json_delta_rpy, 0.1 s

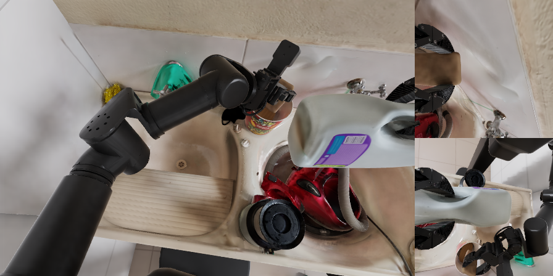R 392 -299 458, -14 48 -87, 99 7 -12, 54. L 636 -181 223, 61 -50 -62, -60 -80 5, 61. Camera 174 13 757, 41 6 -91, 14 -99 0

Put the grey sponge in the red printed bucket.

{"right": {"grip": 0.14}, "left": {"position": {"x": -0.6, "y": -0.1, "z": -16.3}, "grip": 0.38}}
